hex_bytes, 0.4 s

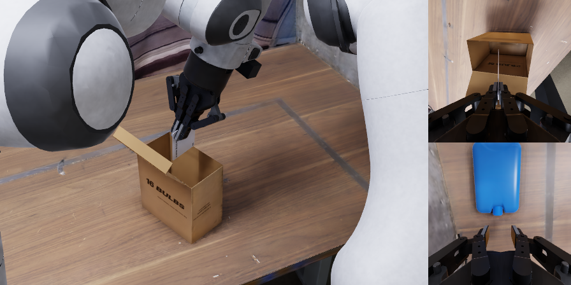R 401 735 980, -1 100 0, -94 -1 -34, 38. L -58 566 740, -38 92 -6, 69 24 -68, 3. Camera 806, 0 63 78, 100 0 0

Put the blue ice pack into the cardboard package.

8077FF8058008008008D2800800800800800800FEA
